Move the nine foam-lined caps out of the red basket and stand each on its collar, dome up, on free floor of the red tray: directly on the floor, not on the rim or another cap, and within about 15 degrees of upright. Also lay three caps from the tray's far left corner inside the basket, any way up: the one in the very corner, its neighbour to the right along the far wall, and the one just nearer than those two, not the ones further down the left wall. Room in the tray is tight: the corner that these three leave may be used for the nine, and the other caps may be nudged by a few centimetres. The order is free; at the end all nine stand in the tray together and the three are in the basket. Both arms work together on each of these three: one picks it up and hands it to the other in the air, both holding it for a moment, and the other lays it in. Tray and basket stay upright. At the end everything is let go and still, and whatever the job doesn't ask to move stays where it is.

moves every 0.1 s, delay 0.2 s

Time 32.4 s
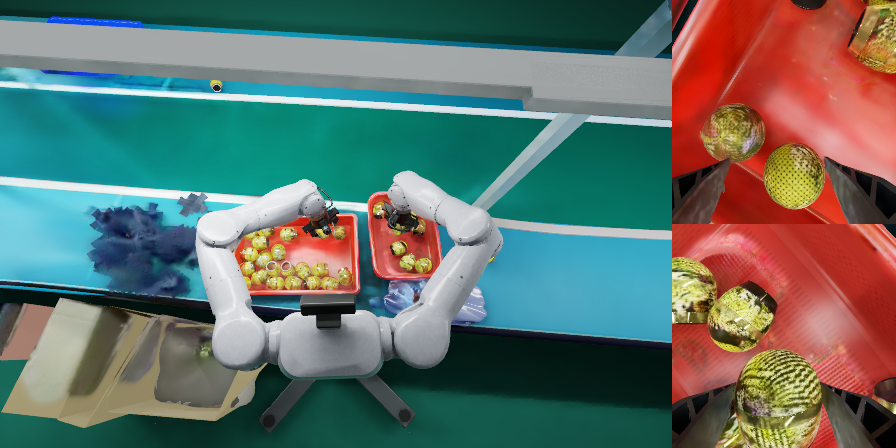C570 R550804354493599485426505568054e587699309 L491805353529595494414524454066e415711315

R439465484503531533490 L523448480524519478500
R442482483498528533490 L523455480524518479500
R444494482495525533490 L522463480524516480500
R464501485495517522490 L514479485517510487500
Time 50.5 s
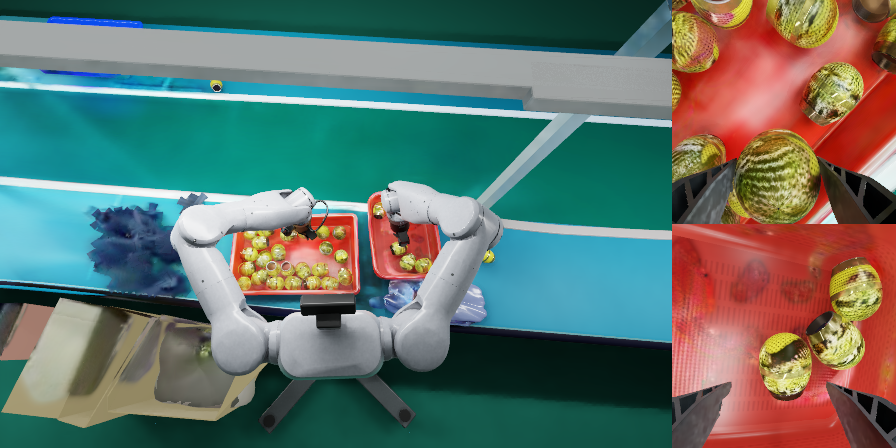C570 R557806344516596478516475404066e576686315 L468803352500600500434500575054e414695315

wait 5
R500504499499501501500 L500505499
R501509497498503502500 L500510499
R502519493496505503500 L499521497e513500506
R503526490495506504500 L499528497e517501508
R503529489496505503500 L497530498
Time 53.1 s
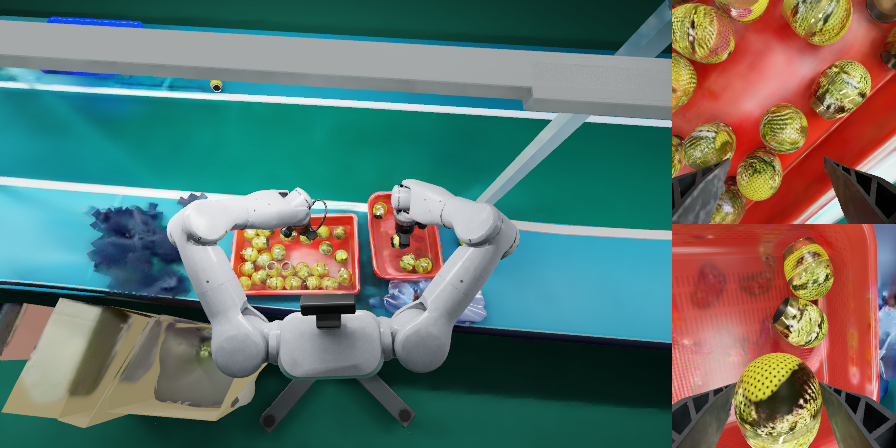C570 R556796339502597474481475405054e585682307 L471795350509600501428505569064e418680312

R476492499504542504490 L516464493502490489500
R476499496500543506490e520512485 L519479491500490487500
R476500494497543508490e509500490 L519491491500490487500
R477500498496546506490 L519499489499490487500
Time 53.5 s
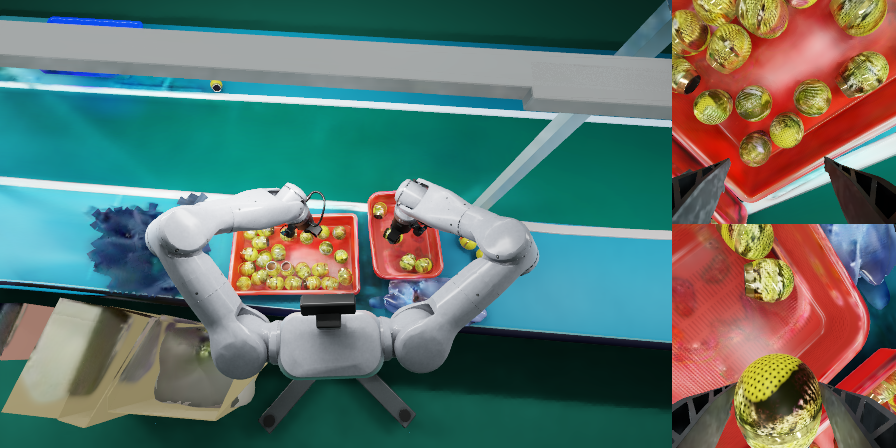C570 R546791339484597483432477431054e594683300 L478781348524597506421516559064e412673306

R476499498494549507490 L520500488498490487500
R475499496490551508490 L519501488497490487500
R475500496488551509490 L519501488497490487500
R476500497486548510490 L520501487496491487500
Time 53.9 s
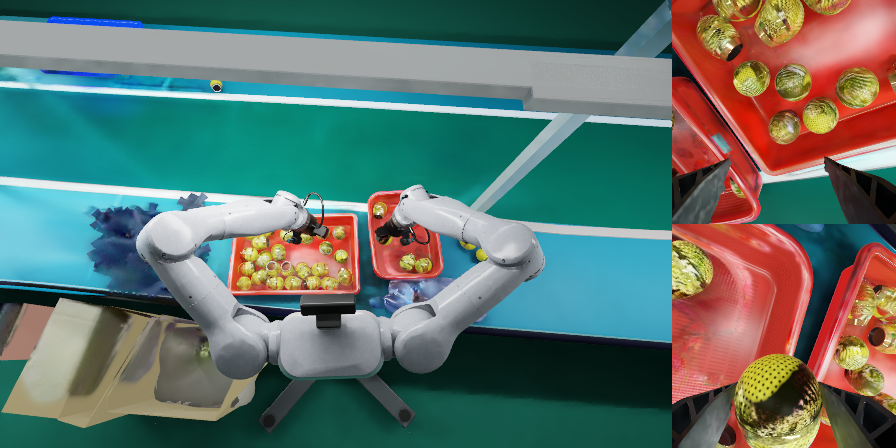C570 R537790339466594491408465482054e596682297 L486780345540591510417532546064e407675304

R477500496485543511490 L520500487496491486500
R477500497484539512490 L520500488496491486500
R477501496483538513490 L520501487495491486500
R478501496481536513490 L520500487495492487506
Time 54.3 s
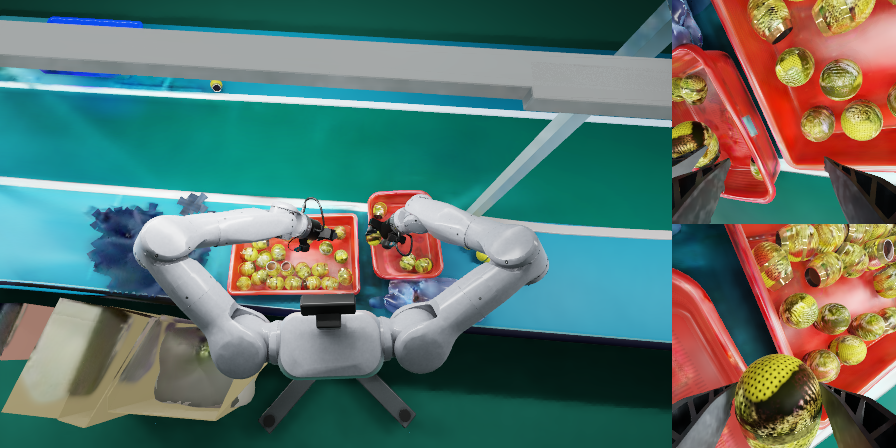C570 R526790339448586500426455549054e597683295 L494780341556582513419549533064e402681303

R478500495480534514490e512520493 L519501487495493487506
R480500497482529513490e511520494 L517500489495494488500
R482501496484524513490 L514501490495494490500
R487501498488517509490 L511500493496496492500
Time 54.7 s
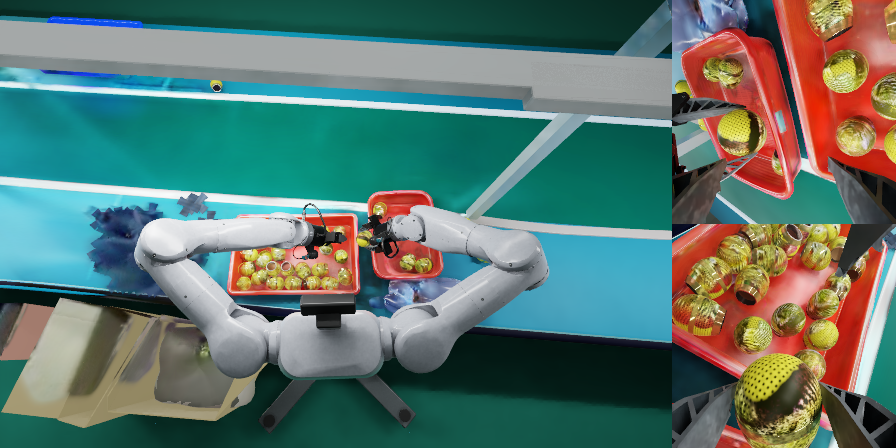C570 R517790338435576507469464588054e600688294 L502780337568572515427565521069e400686303

R491501497491512506490 L508500493497498494500
R494499499495507504490 L504500497499498497500
R497500499497503502490 L502500497
L502500497
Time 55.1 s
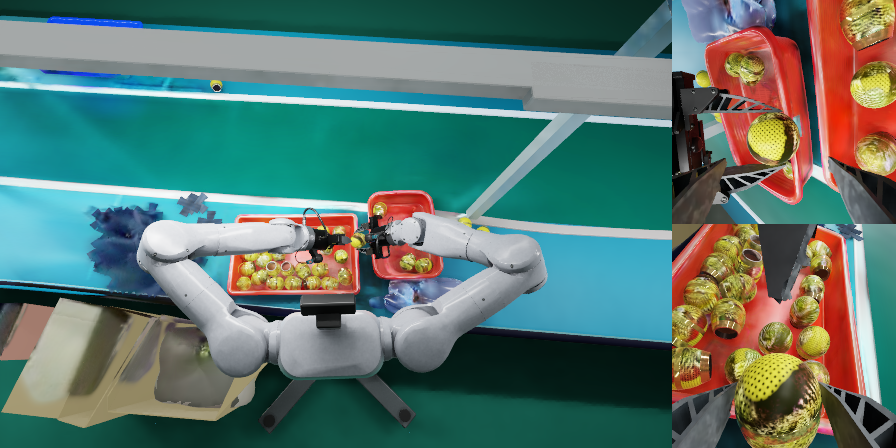C570 R513790337430570510489475596054e602692293 L505780336573567516431571515069e399690303

L501500498
hold
hold
hold
hold
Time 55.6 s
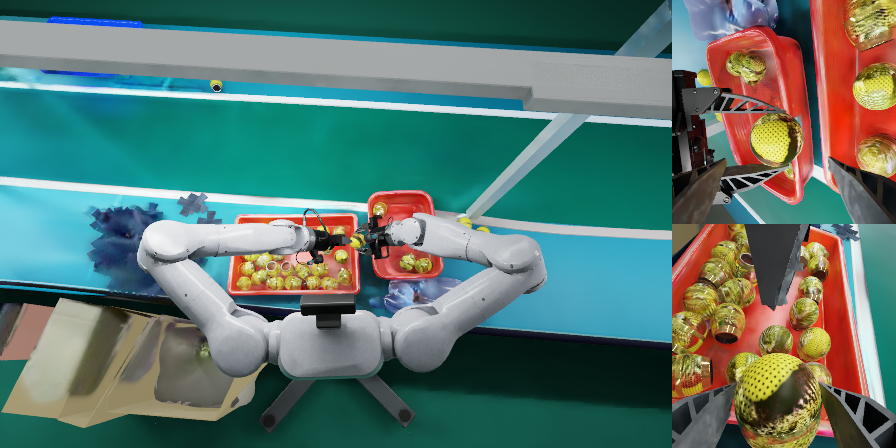C570 R513790338429570510490476597054e602693293 L505780335573567516432571515069e399690304

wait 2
L507505502498501501500
L513510504497501503500
L521518507497501504500
L526523508497501504500
L523522506499501503500
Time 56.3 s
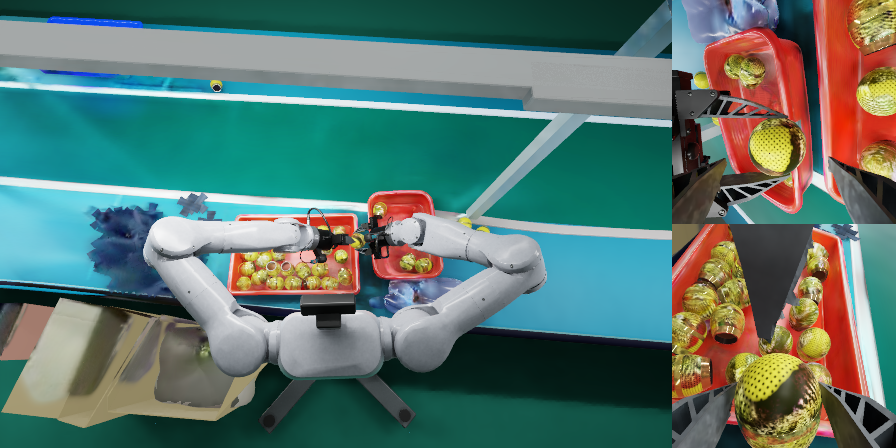C570 R513790338429570510490476597054e602693293 L510783336571569513430570512069e404692308

L519519504
L511512501500500500460
L505505501500500500460
L502501501500500500470
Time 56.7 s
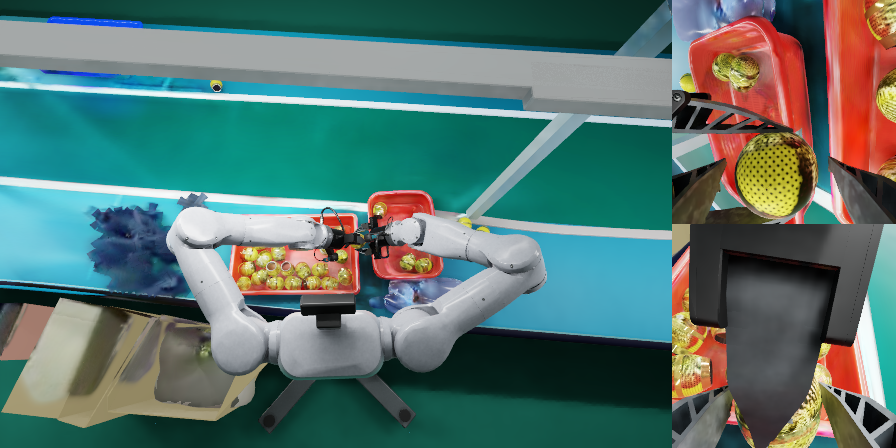C570 R513790338429570510490476597054e602693293 L517791338570571512428569512056e412695314

L501500501500500500472
R500499499500500501514 L500500501500500500472
R502499499500500501514 L499500501500500500472
R513499501500500500511 L494501501
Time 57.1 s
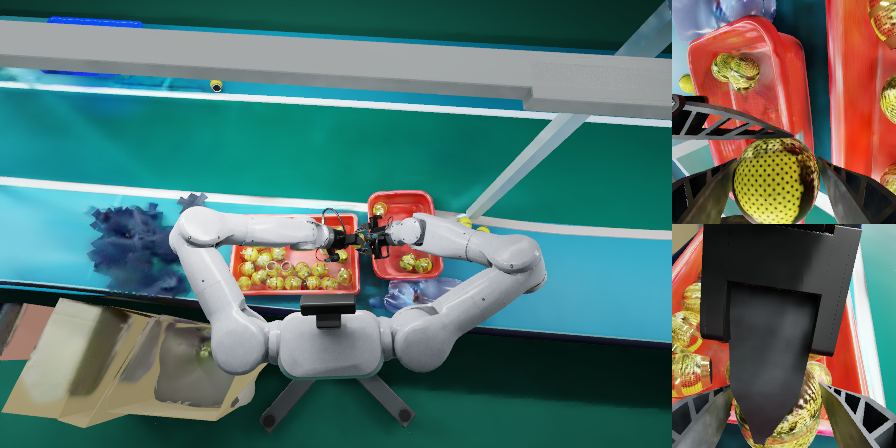C570 R513790338429570510490476597055e602693293 L517791338570571512428569512054e413696315

R524499502 L488501500
R541504502501496491500 L467507498498503509490
R553509498501492482500 L450512496495507518490
R557515496501487471500 L438514499493511525490
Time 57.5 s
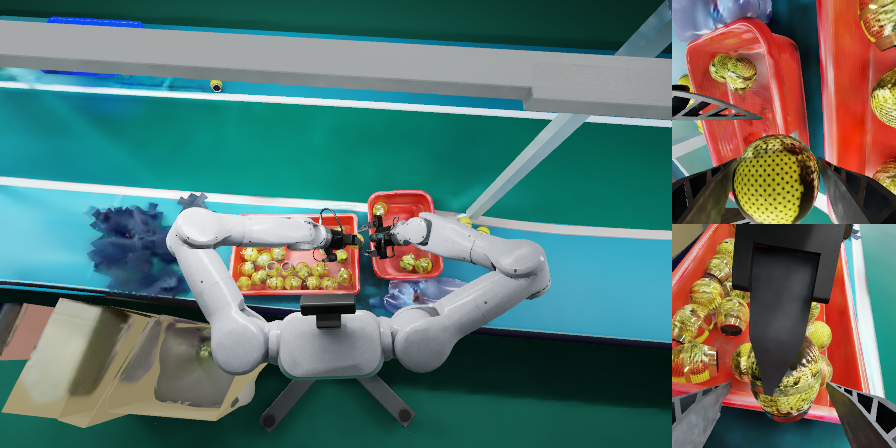C570 R522791336432573507485477596066e603691290 L511792336566574508425565512054e412694314

R557519492499481464500 L432517500491514529490
R554520489496476462500 L433517501490515529490
R553522488493475462500e462481541 L436517500489515528490e523494510
R548521487490477466500e459492541 L457512502493510519490e517501508
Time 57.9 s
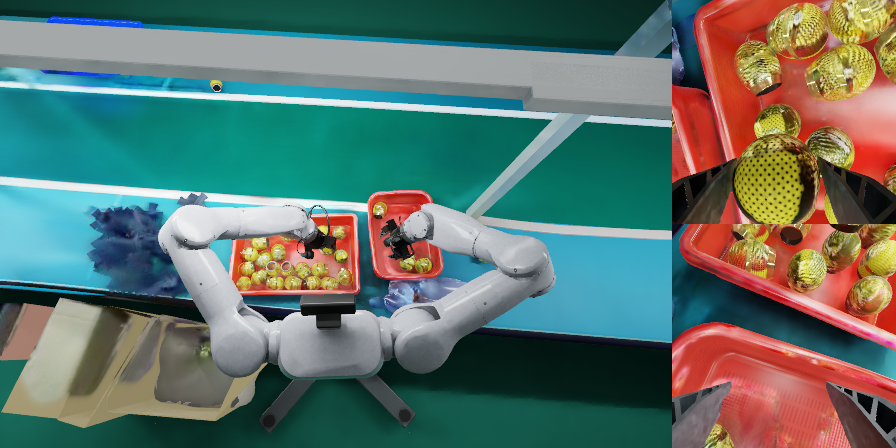C570 R546799332473596493454494589066e598685294 L485799333533593485409535522054e414687313

R541520487489480471500 L480507503496505509490
R525512493493488483500 L492503500498502503490
R510506497496495493500 L497502501
R503502500
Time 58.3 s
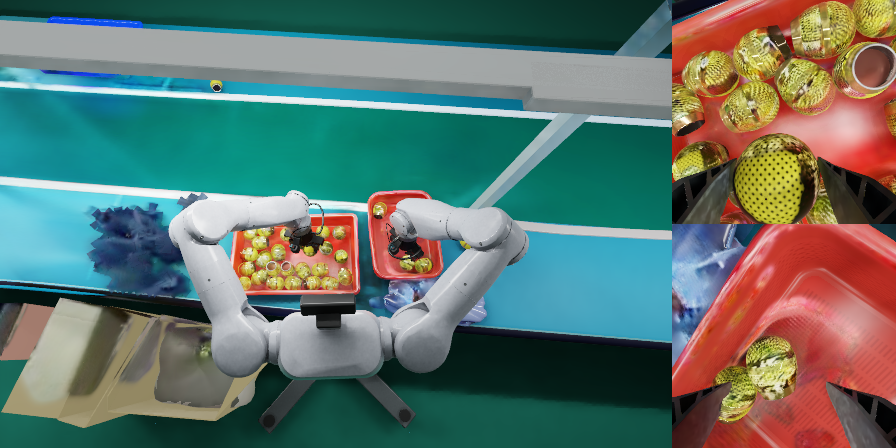C570 R562806328515597479436526573066e585682307 L473803334514596476407521529054e419686315

hold
hold
hold
hold
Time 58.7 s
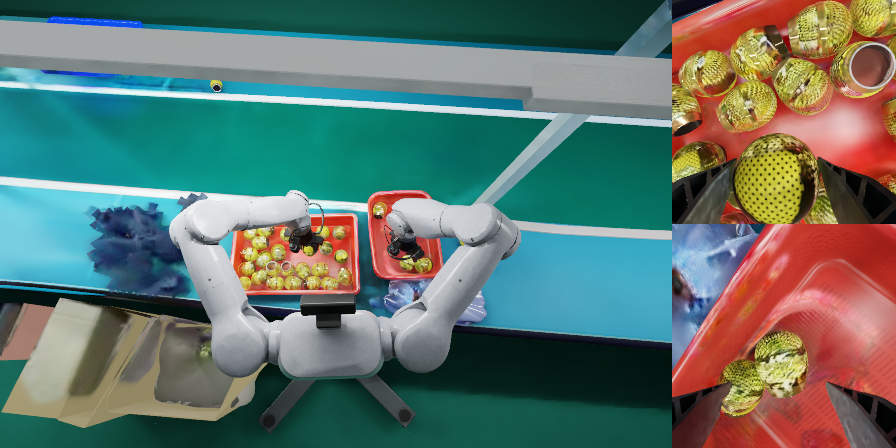C570 R562806328517596478436528571066e583683309 L473803334514596476407521529054e420686316

hold
R501504499500499502500 L499505500499500501490
R502509498500498504500 L499509500499500502490
R505519495499497505500 L499518500498500504490
R505526493499496506500 L500525500498500504490
R505529492499498504500 L500529500499501503490
R505529491 L500529500
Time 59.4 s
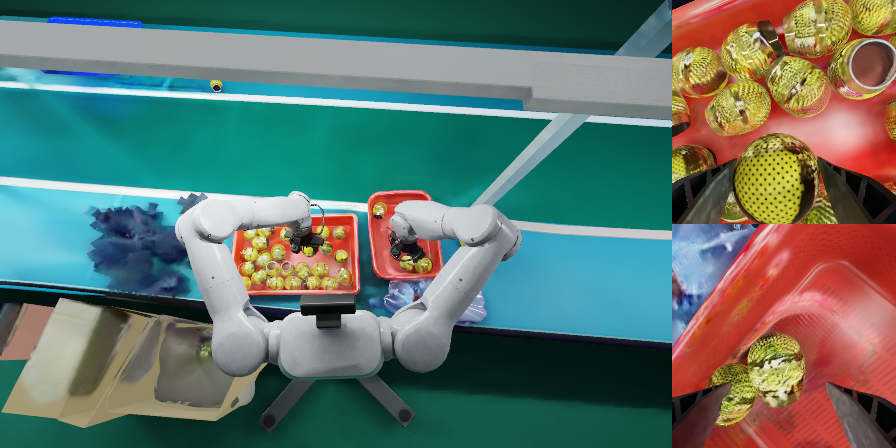C570 R563813327511597479430523568066e584686310 L473809334510596474406518528054e422690317

R504523492 L500523499
R503517494 L500517499
R502509498500499500460 L501509501499500500514
R501504499500499500460 L501504501499500500511
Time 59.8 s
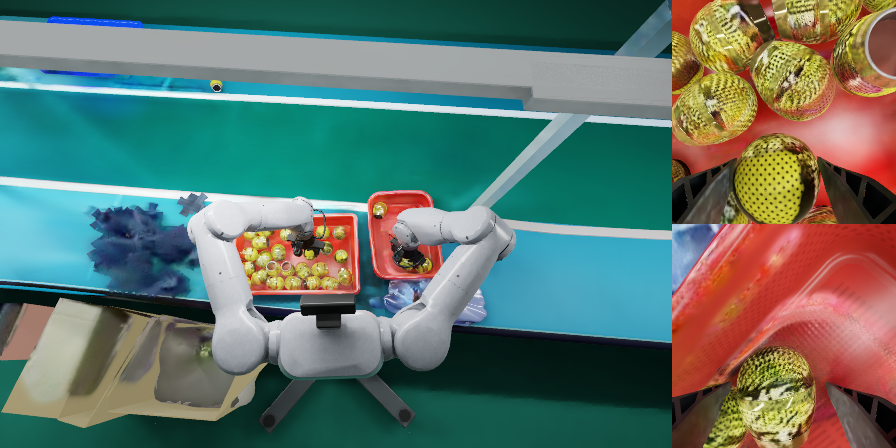C570 R564822324510597478430523568066e585691311 L472819333509596474406517529054e425697320

R501501500500500500471 L501501501500500500509
R501501500500500500471
R499490500501500500471 L501492500e503489499
R498478501501501501490 L501483500501500500500e501482498
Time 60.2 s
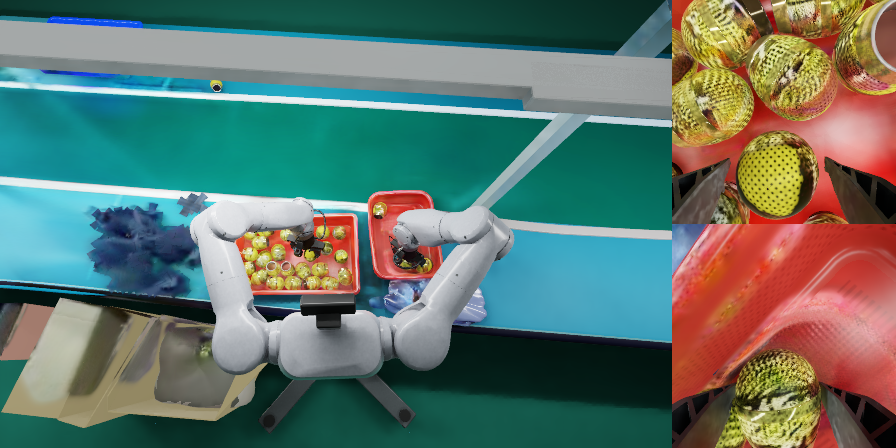C570 R564823324510597478430523567054e585691311 L472820334509596473406517529064e425697320

R480463506504509508490 L506467502506495494500
R463454511507517515490 L512455502509491487500
R444449516509524522490 L524448502512487480506
R433448519509529527490e539502455 L534447502514485477506
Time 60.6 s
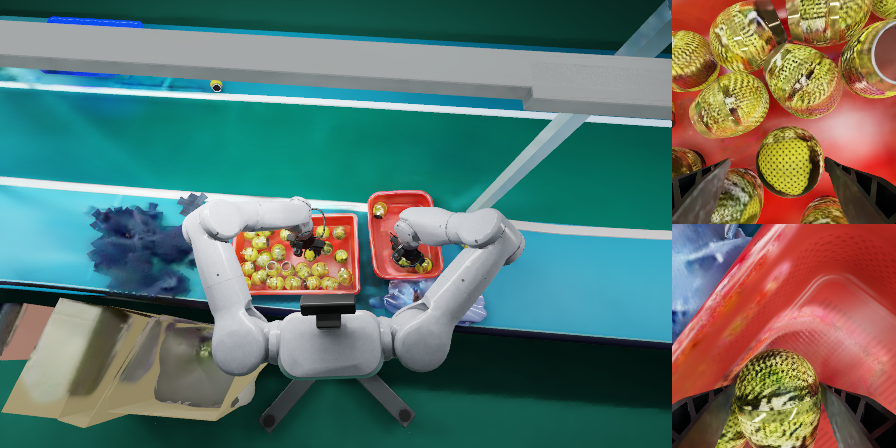C570 R557810325498598481436513576054e591687304 L475809333519596480406523524064e419690316

R430455519506529530490e534516462 L537447498513485475500
R430462518503529532490 L538448499512486474500
R434479515499527531490 L536458499510487473500
R436493512496524530490 L535467498509488473500e471523481
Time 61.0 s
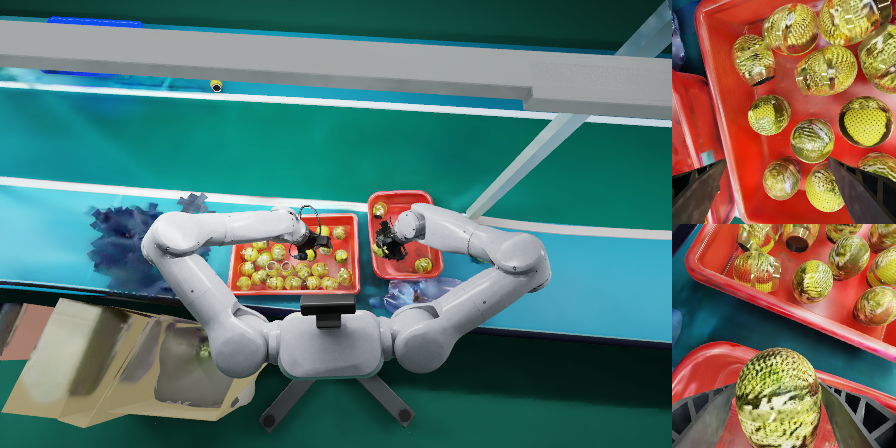C570 R528792333454589500474487596054e601689293 L490788335553585506415552511069e402685305

R457502505495515521490 L524484496505492482500
R477505500496507511490 L515495495502496490500
R490503501498503505490 L507499499501498496500
R497501500 L502500498
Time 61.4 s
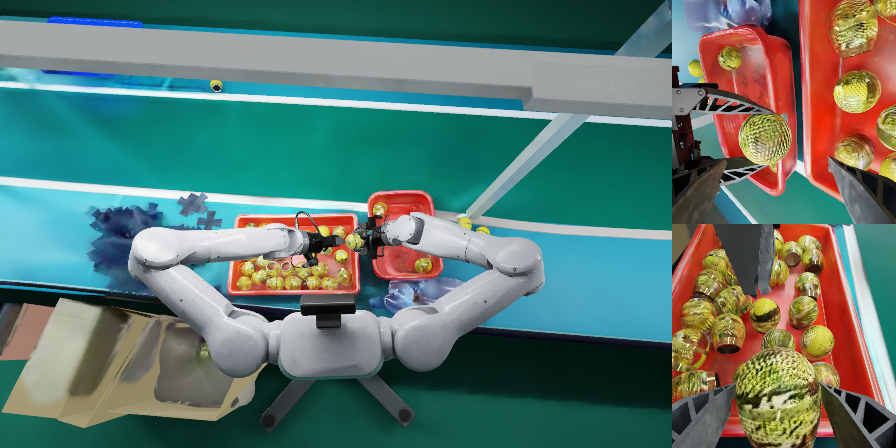C570 R509790337430570510502487599054e603696293 L500780335572566521431572508069e394690299

hold
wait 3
L505505503500501497500
L510512505500501495500
L515521507500501495500
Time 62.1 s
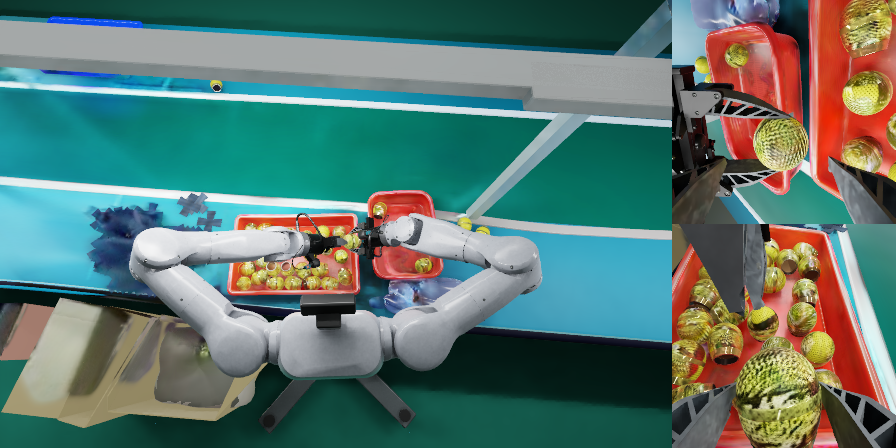C570 R508790337429569510503488599054e602697294 L502780334574564521434574508069e395693301

L521524507500502495500
L521522505499502497500
L518517504
L511508502500500500460
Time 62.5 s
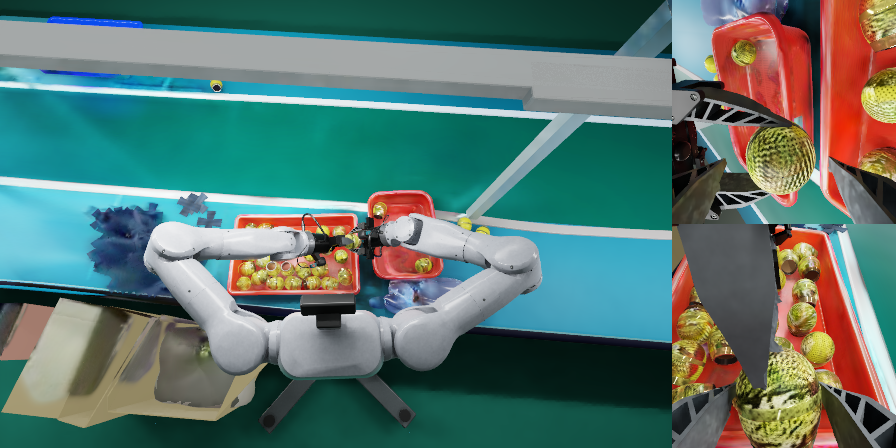C570 R508790337429569510503488599054e602697294 L509788337578559520439579508069e400699306

L506503501501500500460
L502501501500500500469
L501501500500501500472
R501500499500500500514 L500501500500501500472
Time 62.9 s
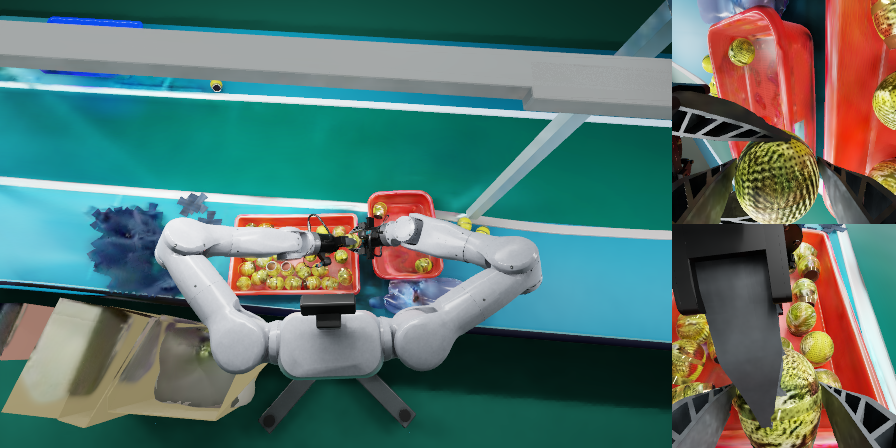C570 R509790338429569510503488599054e603697293 L512790338578559520439579508054e403701309

R502500499500500500513 L500501500500500500472
R513500499500499500511 L494501500
R524501498 L488501500
R534501502 L475503501503504507490
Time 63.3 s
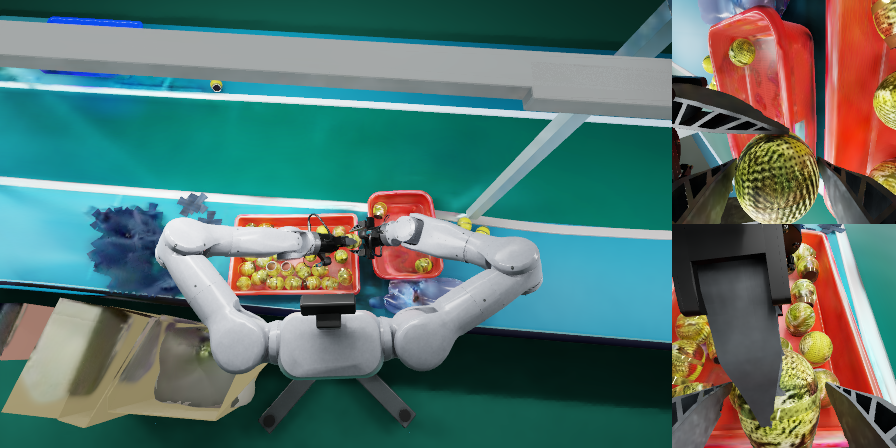C570 R510790337428569509501488599066e604697291 L511790338578559520439579509054e402700308

R537501503 L466505501507508513490
R530501504 L454508504511515523490
R521501504 L445513504513521532490
R512501502 L443511507513527534490
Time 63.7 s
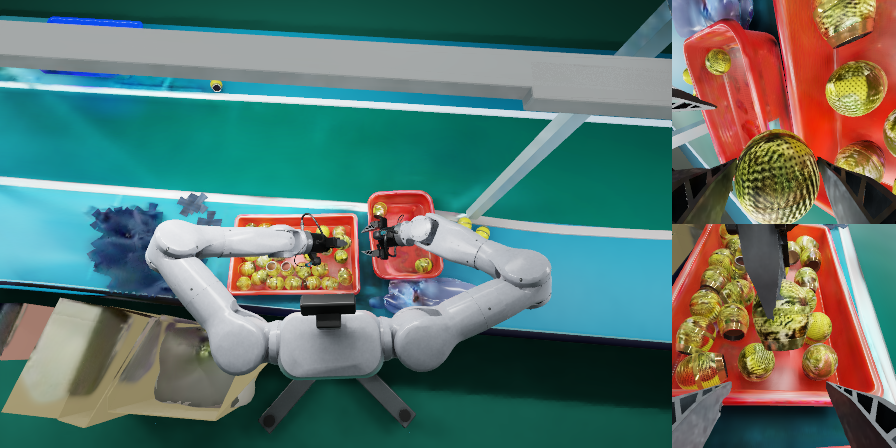C570 R522790337428569509502488599066e608698285 L497793337568572515427565523054e401694306

R508501502 L444511504511530534490e518468503
R504501500 L441512508508531534490e523474506
R503502500 L443513506503532533490
R502502499 L451510507501528527490
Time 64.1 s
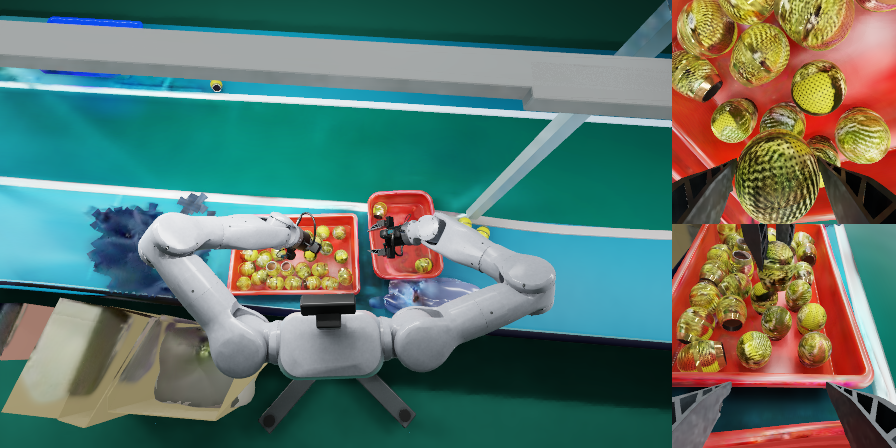C570 R525790338428569510502488599066e609698282 L474799337531595506425520563054e407682307

R501502500 L459508505499524522490
L475505503498513513490
L491502503499504505490
L497500502
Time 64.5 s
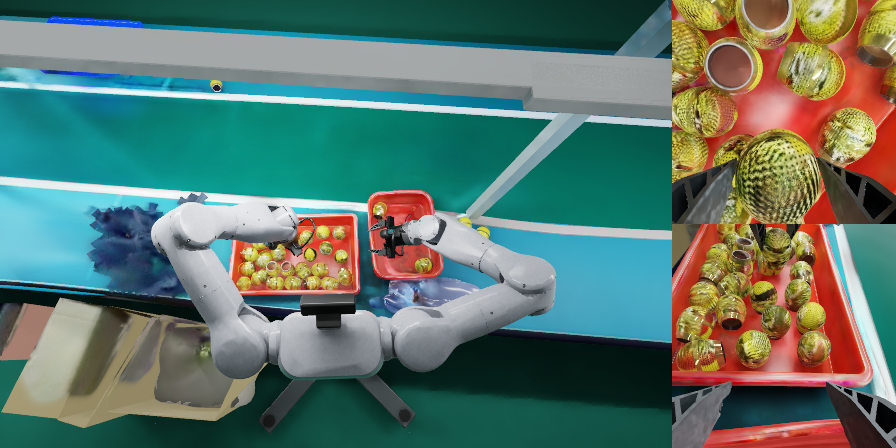C570 R526790338428569510502488599066e609698282 L458803339502600500447501585054e416677310

L498500501
L498500501
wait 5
L500505500501502500490
L499510500502505500490
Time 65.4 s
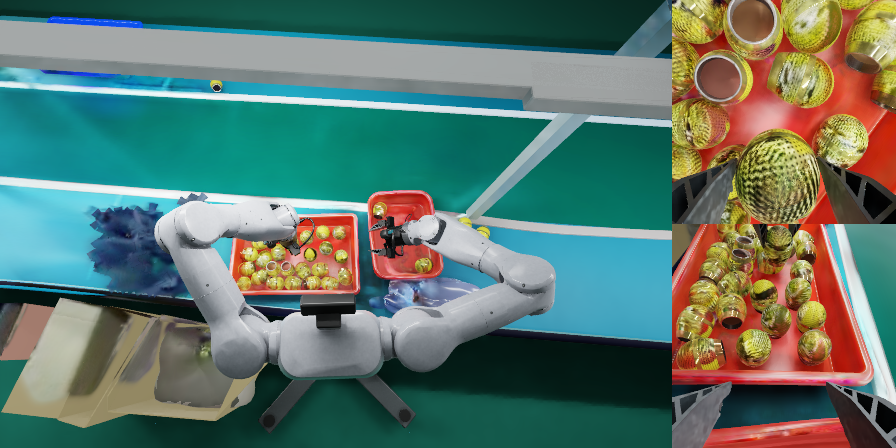C570 R526790338429569510502488599066e609698282 L457803339500600499448501585054e417677311

L499520498501506500490
L499527496501507500490
L499531496500505500490
L499532497
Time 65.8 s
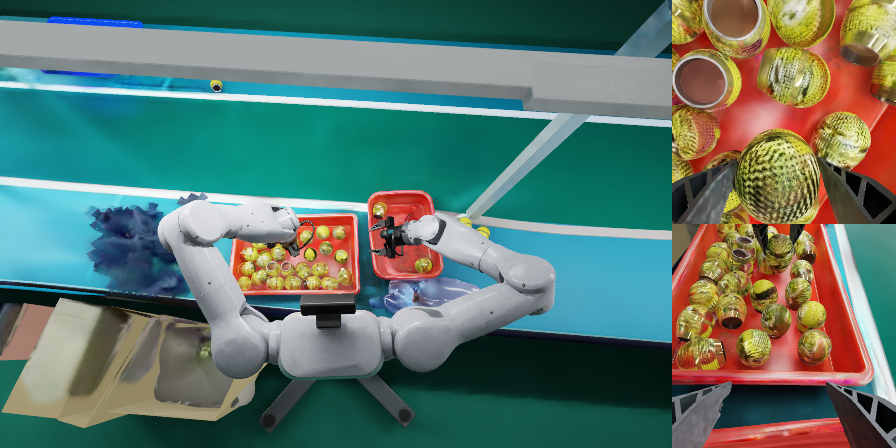C570 R526790338429569510502488599066e609698282 L457810340501600503455498589054e418680313

L500525498
L500519497
L500510499500501500514
L500505499500500500511
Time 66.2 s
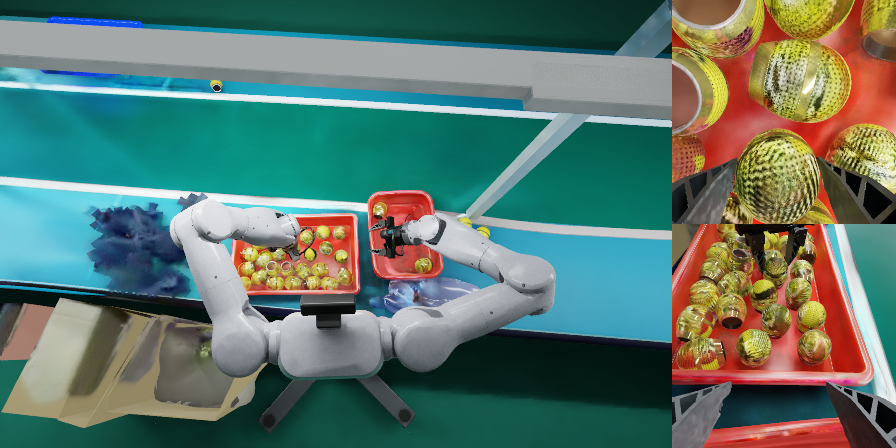C570 R526790338429569510502488599066e609698282 L456819339501600502457498590054e420687316

L501502499500500500509
hold
L500491500500499500500
L499481500
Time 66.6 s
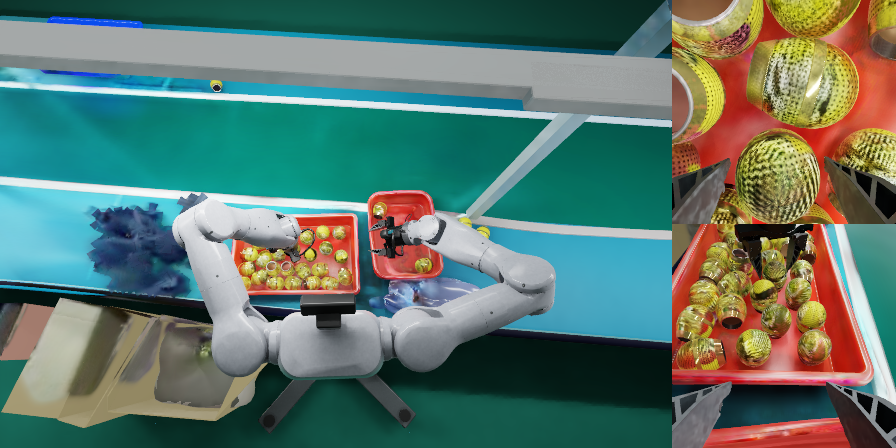C570 R526790338429569510502488599066e609698282 L456820339500600502457498590064e420687316

L489470503501486501500
L479464505502474501500
L469462509503464501514
L463462510503457502514
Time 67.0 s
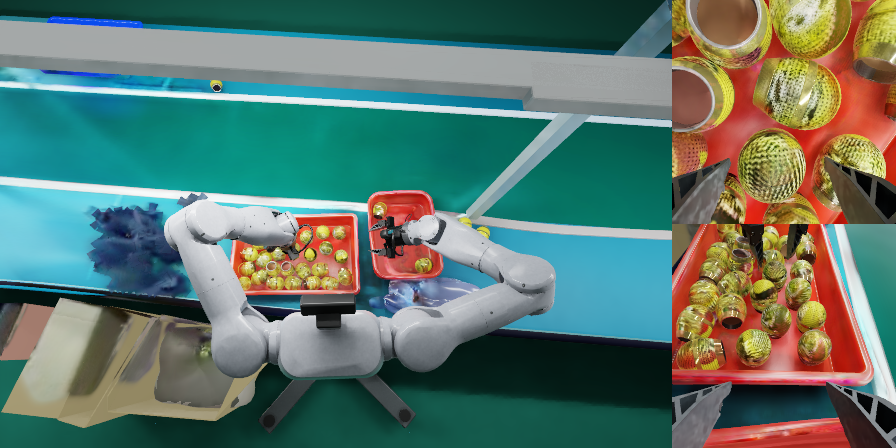C570 R526790338429569510502488599066e609698282 L451810340498600503440496580064e416682312

L460479509504454502508
L460495510506454502500e477503485
L459509507505456502500e480513491
L462515507505458501500
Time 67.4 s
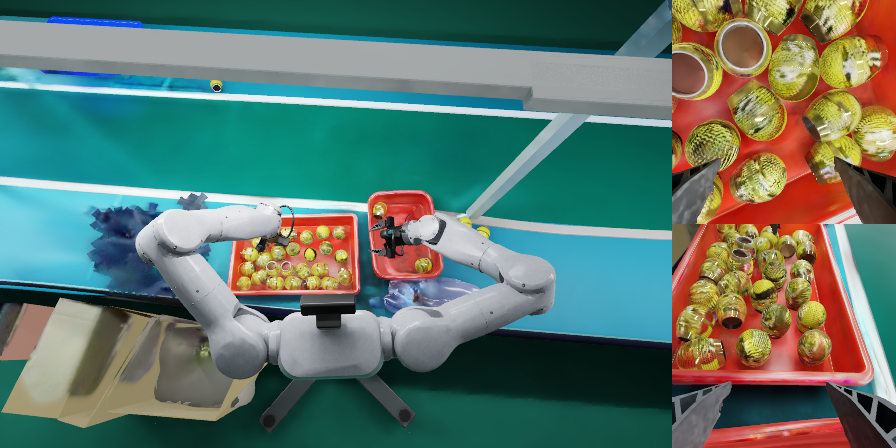C570 R526790338429569510502488599066e609698282 L436801344492599506404490526077e406677305

L474515503503473501500
L485512500501486500500
L495506499500494500500
L497502499
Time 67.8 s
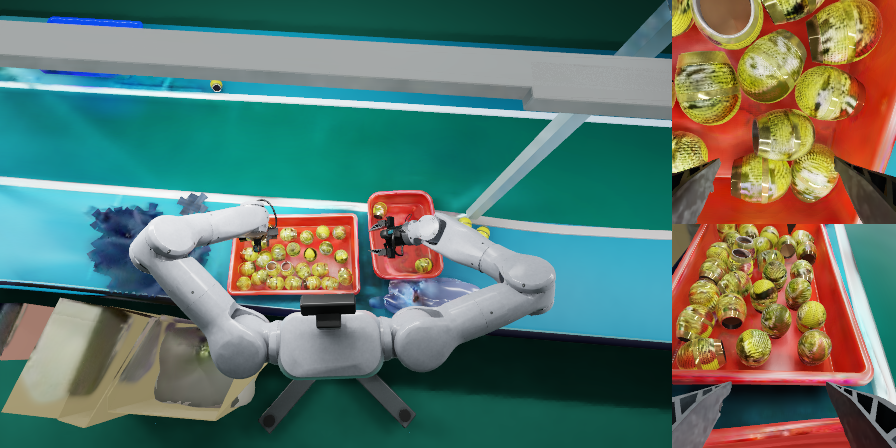C570 R526790338429569510502488599066e609698282 L425806346488599507402489485077e402681303

hold
hold
L499505500500501499500
L497510500500502497500
L494520499499504496500
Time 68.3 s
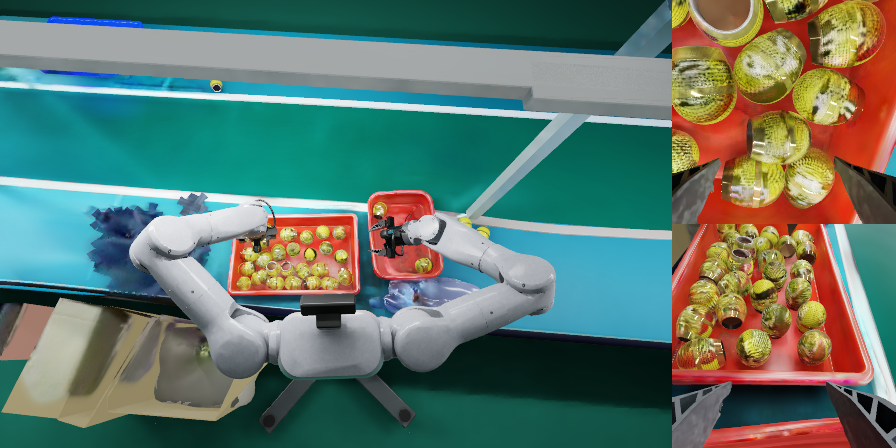C570 R526790338429569510502488599066e609698282 L425807346488599507402490484077e401683303

L492528499499505495500
L493532499499503497500
L494532498
L498525499
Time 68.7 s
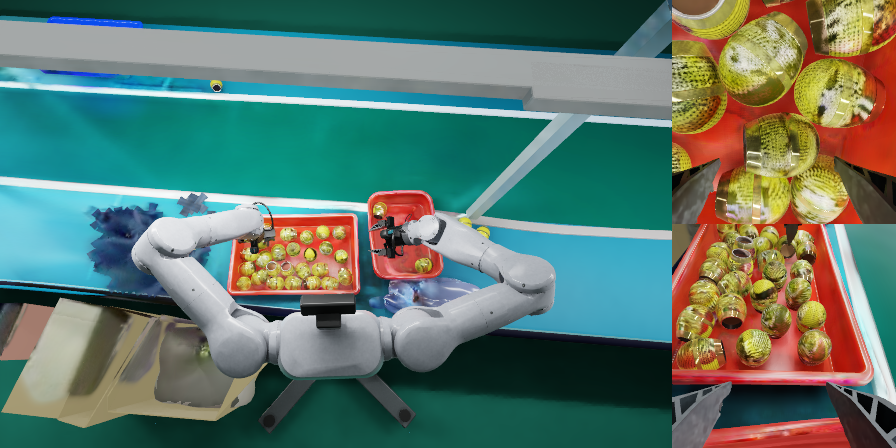C570 R526790338429569510502488599066e609698282 L422816347495600507401495490077e400688304

L500518500
R499499500502499499500 L501510501500500499460
R497498500504497499500 L501505500500500500460
R490495500508491499500 L501501500500500500460
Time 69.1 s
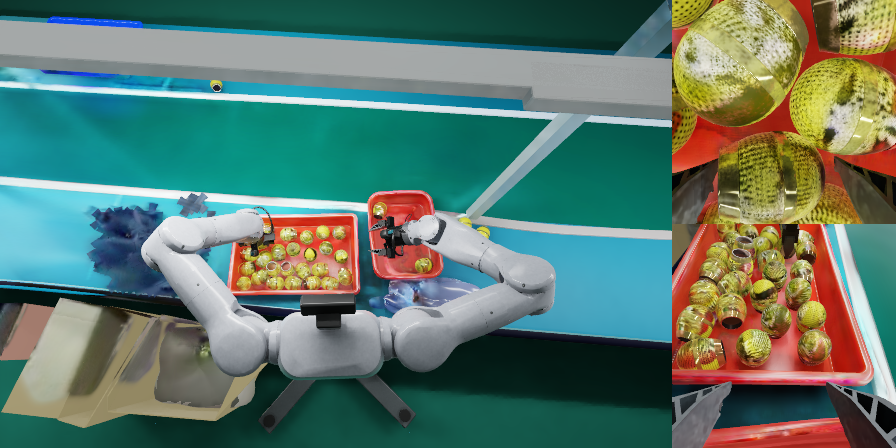C570 R526790338429570510502487599066e609698283 L422824347495600507401495490067e401694307

R486494501513486498500 L501501500500500500460
R480492502518481497500 L501490500500499499460
R476490501521477497500 L502480500
R474489501522476497500 L516464499500491494490
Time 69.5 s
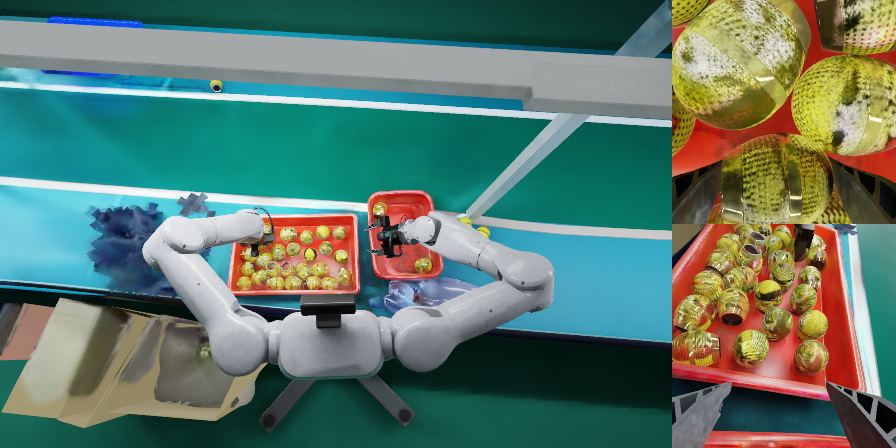C570 R521789338430570510483470594066e607697285 L422823347495600507401496490067e401692306

R474490501522476497500 L531454497500483488490
R474490501522475497500 L552448499500473480490
R474490501522475497500 L565448498498466475490e477493472
R474490501522475497500 L571452497494464473490e481502479
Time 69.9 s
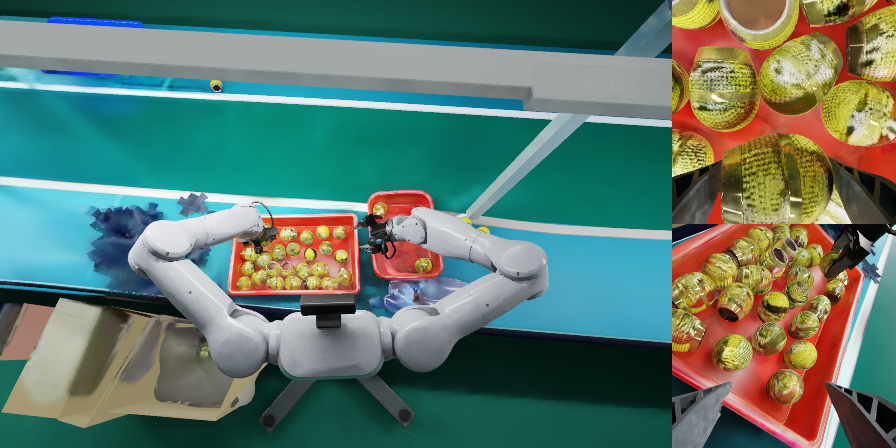C570 R512785339430571508452445568066e603694292 L434807346510599506407511465067e396687300

R474490500521475497500 L572457496491464472490
R475490500521476498500 L570474495487466473490
R475490500521476498500e489497513 L570489493484467473490
R479492499516480498500 L564499491481471475490
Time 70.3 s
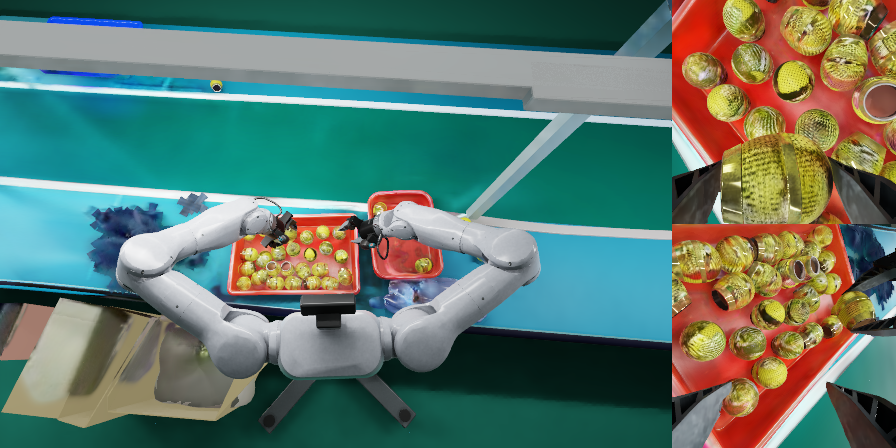C570 R502781341430572507432432527066e598691298 L463790345544589508449533421067e391688295

R482493499513484499500 L561501491480476477490
R490497499508490499500 L540502495486485485490
R494498499504495500500 L521502496493493492490e501515504
R498499500 L508500499497497497490
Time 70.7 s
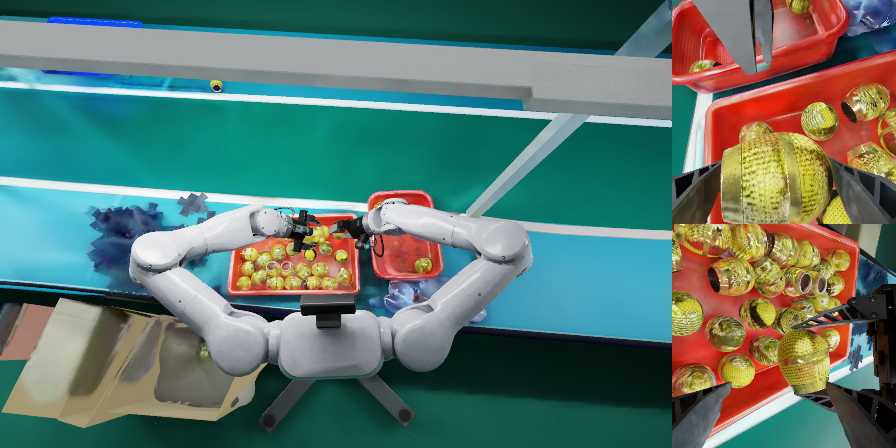C570 R496779340431572504428431498066e595690301 L486790342567574508489520403067e392696298

L503500499
hold
hold
hold
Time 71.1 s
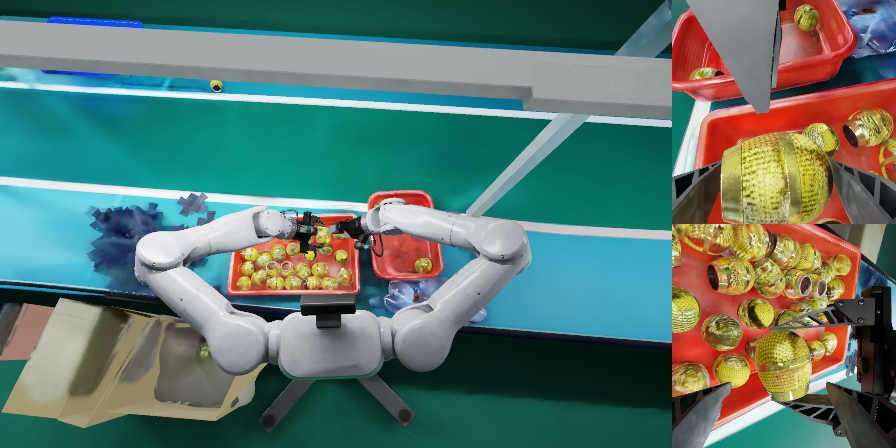C570 R495779340431572504428431495066e594690303 L488790342569572508492518402067e392699299

R494504500
R488509499
R481517498
R476522498
R479521498
R483518498
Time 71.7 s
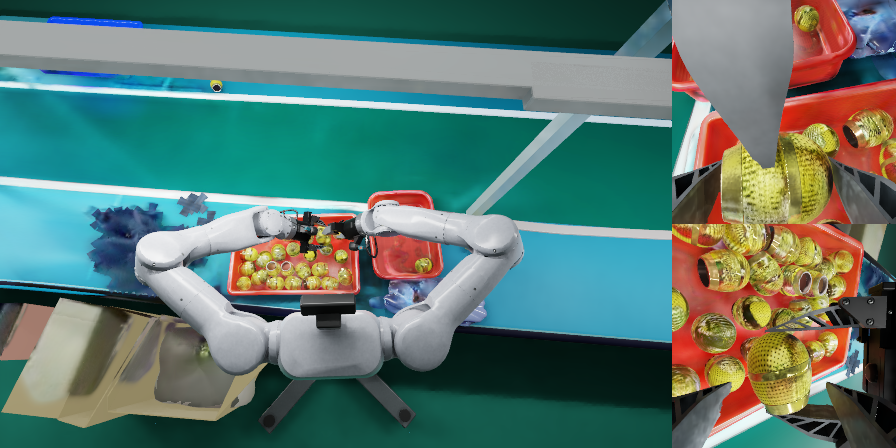C570 R489784341431572505428431495066e590692307 L488790342569572508492518402067e392699299

R490510499499500500460
R495505498499500500460
R497501500500500500471
R498500500500500500471
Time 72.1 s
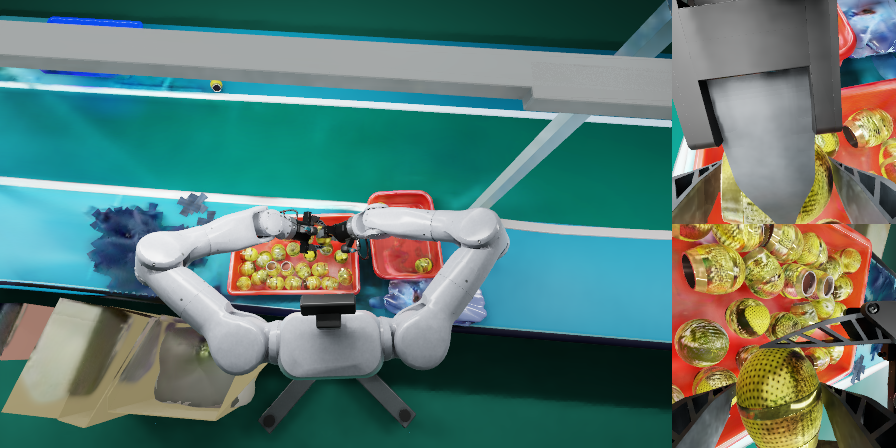C570 R485789340431572504428431496055e585695312 L488790342569572507492517402067e392699299

R499499500500500500471
hold
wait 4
L499499500501500499514
R500500499 L498499500
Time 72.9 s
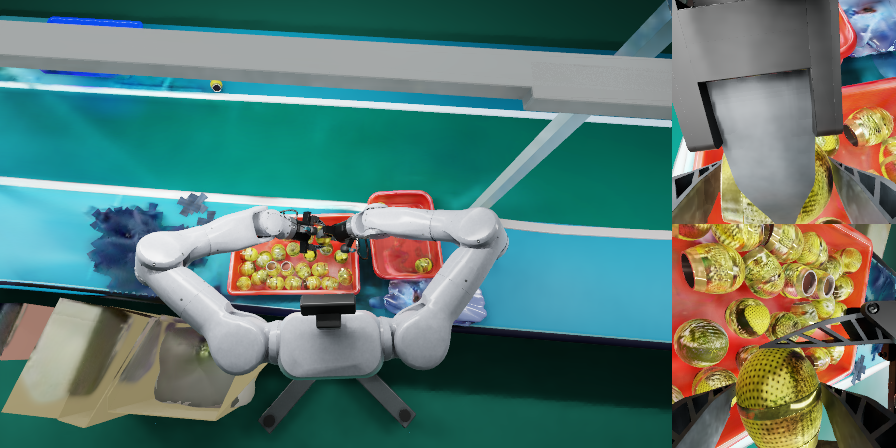C570 R485789341431572504427431496055e585695312 L488790342569572508492517402067e392699299

R506500499 L487499500
R513501499 L474501502500500502489
R527504499499501497490 L464503505502501504488
R537507498498502494490 L460504507504503505493
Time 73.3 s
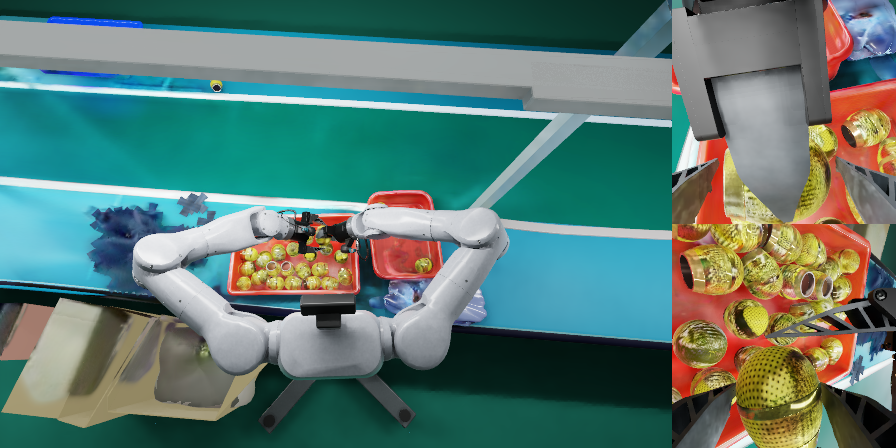C570 R486789340431572504428431495055e586694310 L485789341570571507491518402075e390698296

R553511498496503487490 L459508509510510511500
R564514496494504482490 L460511510516517517500
R568514497494504480490 L458512511519525521500
R568514497494504480490 L455513511520530524500
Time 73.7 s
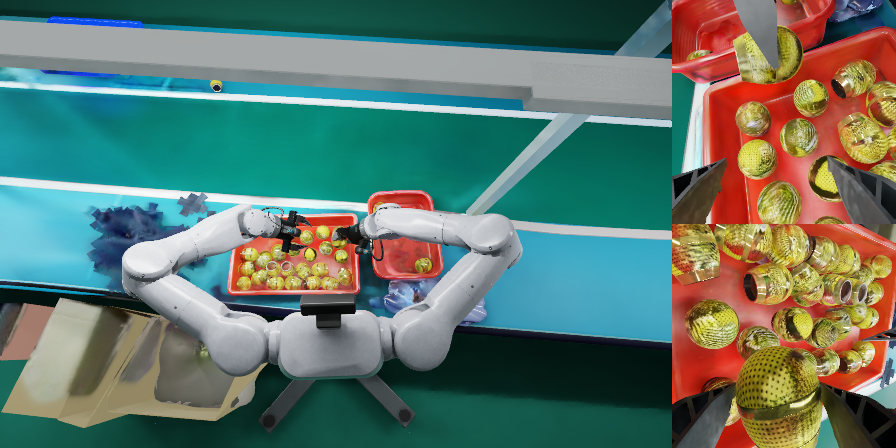C570 R506794338444583501417444502055e592691305 L470792344561579508472530409068e388696292

R568514497495505480490e512496485 L453514512518533526500
R569515497495505480490e511498487 L453514512516535526500
R563514496496505481490 L452514513513537526500
R558513497496505482490 L451514512510537526500
